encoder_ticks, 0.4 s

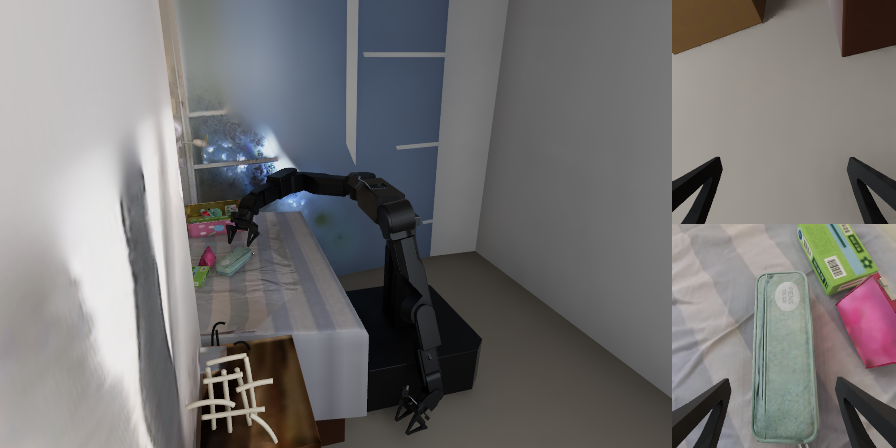R joints -88 35 92 -82 -88 10 47, 680 -82 89, 36 54 -76, 84 -55 0, 82. L joints -8 -19 7 1 -4 0 59, 156 455 -492, 79 20 -58, 0 -95 -32, 99. Torso joints 253. Base. Camera 720 1545 796, -25 -90 -37, -96 27 0
1043,2448,3091,1121,1042,2165,2583,82,1953,1832,2128,2055,1999,2044,2724,99,253,0,0,2048

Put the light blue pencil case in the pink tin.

1046,2444,3091,1131,1046,2172,2577,96,1953,1832,2128,2055,1999,2044,2724,99,253,0,0,2048
